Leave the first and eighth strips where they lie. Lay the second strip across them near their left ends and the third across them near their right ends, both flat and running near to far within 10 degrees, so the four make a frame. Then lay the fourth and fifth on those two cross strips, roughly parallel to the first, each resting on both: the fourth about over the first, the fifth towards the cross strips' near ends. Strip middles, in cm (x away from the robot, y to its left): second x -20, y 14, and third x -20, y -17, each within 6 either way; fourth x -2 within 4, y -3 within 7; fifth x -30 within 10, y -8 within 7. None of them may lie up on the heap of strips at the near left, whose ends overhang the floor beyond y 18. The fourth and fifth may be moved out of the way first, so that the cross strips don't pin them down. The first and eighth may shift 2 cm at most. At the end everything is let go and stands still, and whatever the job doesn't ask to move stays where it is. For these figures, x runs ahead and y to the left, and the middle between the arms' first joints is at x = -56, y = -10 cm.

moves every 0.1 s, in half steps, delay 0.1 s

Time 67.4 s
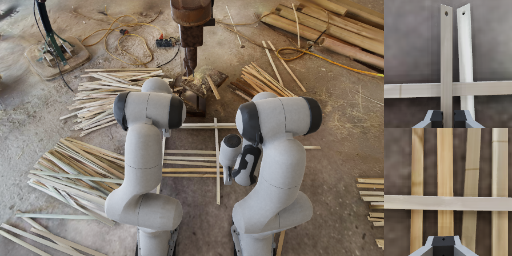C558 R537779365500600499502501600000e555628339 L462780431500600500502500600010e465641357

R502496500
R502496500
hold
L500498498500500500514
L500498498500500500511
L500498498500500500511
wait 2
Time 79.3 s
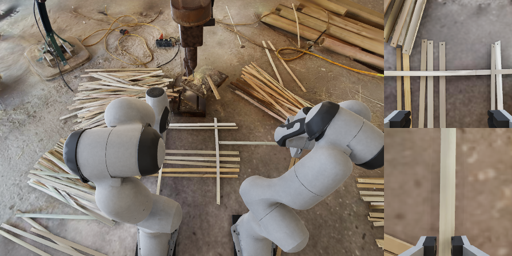C558 R616774396499600500503500600014e599632329 L461740399500600500502500600076e455615308

R337472421
R335472419
R338474417
R342476417
R346480418501498494490
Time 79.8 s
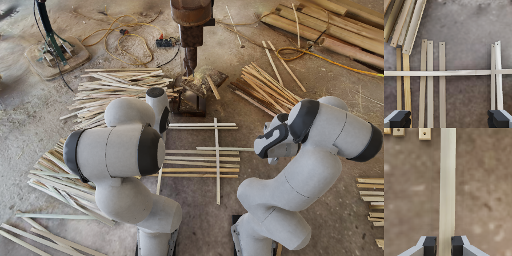C558 R585772385498600499503501600014e585626329 L461740399500600500502500600076e455615308

R347484420
R349486422
R355490425
R361492427
R376496435
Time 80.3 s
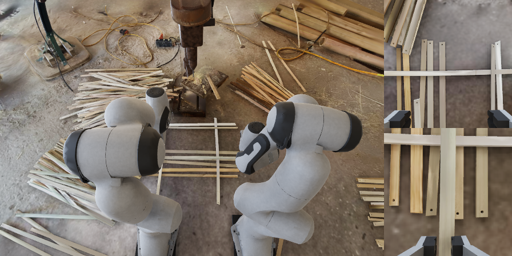C558 R555772374499600498502502600014e571623329 L461740399500600500502500600076e455615308

R391498443
R420500456
R441502464
R470514475
R490528483
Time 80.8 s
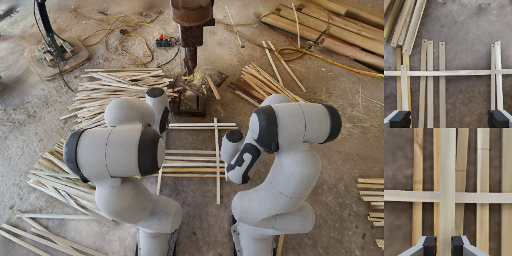C558 R538773367501600500502500600014e562623332 L461740399500600500502500600076e455615308

R499534490
R500538496
R500534498
R498528500
R496518498
